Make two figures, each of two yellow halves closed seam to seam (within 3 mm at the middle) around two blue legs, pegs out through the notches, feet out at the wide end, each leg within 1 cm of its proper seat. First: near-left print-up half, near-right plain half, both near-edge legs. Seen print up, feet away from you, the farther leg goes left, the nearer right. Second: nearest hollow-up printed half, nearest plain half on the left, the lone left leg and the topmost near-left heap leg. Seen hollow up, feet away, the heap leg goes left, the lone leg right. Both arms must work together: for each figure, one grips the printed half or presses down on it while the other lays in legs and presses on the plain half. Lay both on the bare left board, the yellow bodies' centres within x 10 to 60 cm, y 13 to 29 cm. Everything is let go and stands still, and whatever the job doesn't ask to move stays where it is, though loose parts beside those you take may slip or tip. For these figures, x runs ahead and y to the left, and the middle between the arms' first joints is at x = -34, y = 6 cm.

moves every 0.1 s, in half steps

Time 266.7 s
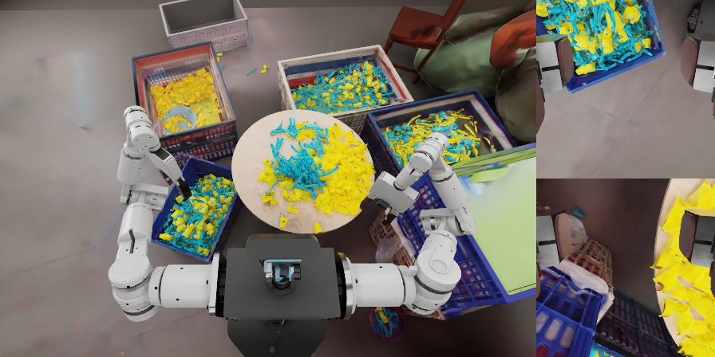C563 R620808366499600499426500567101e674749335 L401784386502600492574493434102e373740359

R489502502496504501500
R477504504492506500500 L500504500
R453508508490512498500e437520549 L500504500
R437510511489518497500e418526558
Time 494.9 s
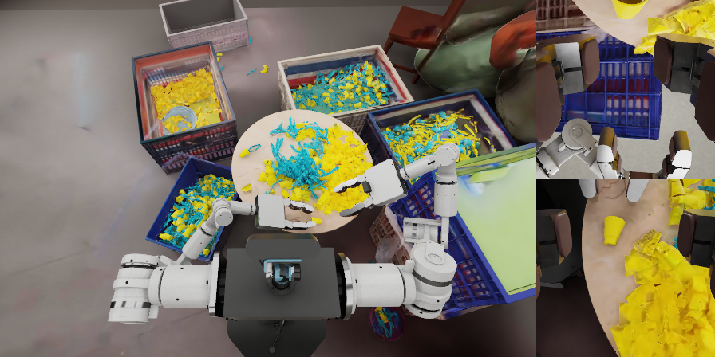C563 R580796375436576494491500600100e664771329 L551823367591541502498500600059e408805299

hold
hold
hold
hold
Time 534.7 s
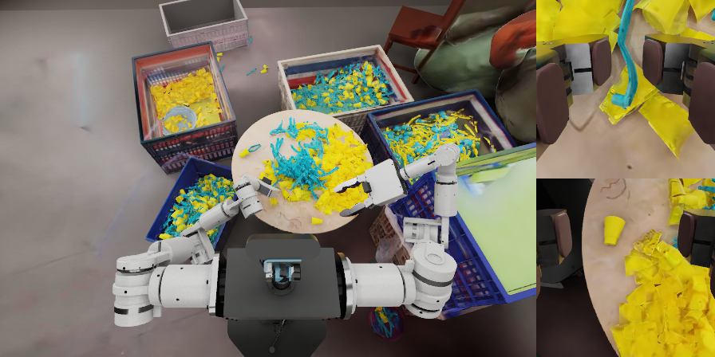C563 R580796375436576494491500600100e664771329 L505834411525588540585500447037e422787334

hold
hold
hold
L500500500500500500492
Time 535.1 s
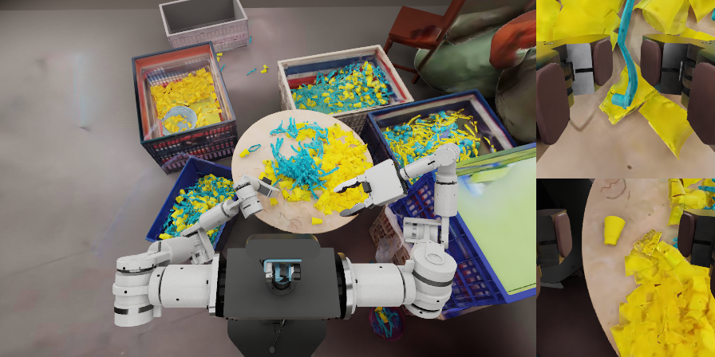C563 R580796375436576494491500600100e664771329 L505834411525588540585500447029e422787334

L500500500500500500495
L500500500500500500496
L500502500500500500491
L500502500500500500495
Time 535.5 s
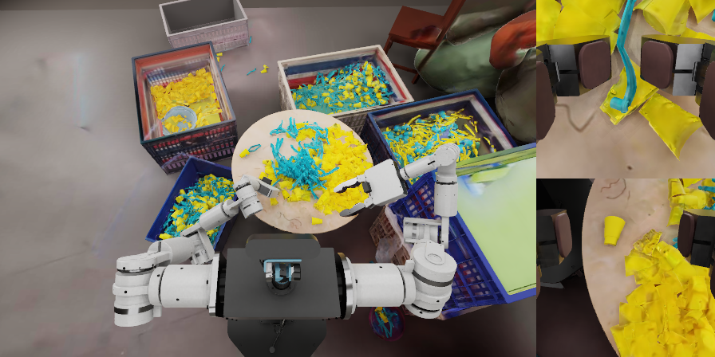C563 R580796375436576494491500600100e664771329 L505834412525588540585500447019e422787334

L500500500500500500494
L500500500500500500506
hold
hold
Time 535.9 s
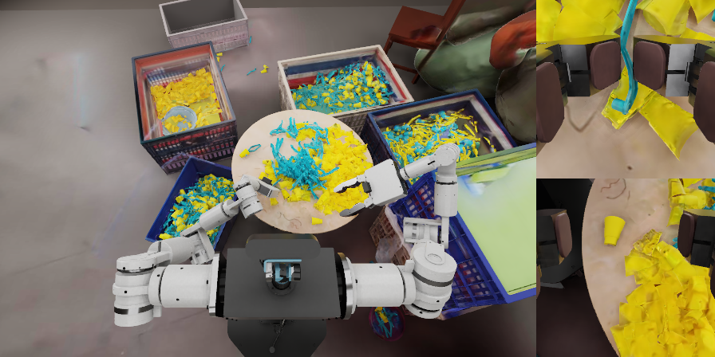C563 R580796375436576494491500600100e664771329 L505834412525588540585500447013e422787334

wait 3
L499498499
L499496501
L499496501
L499492501
L499490501499500501500
L499488501
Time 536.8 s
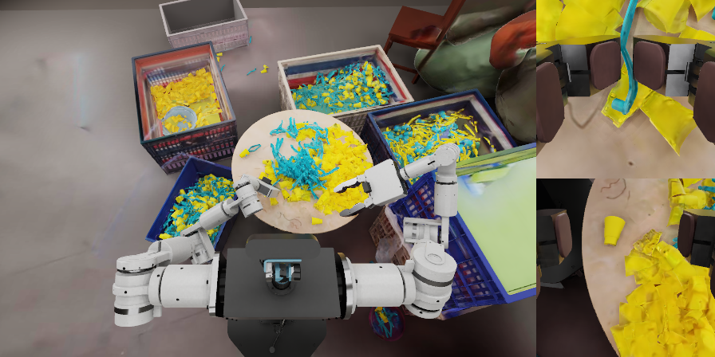C563 R580796375436576494491500600100e664771329 L504833411524589539585500447013e422787334

L500486503
L501488501
L501494501
hold
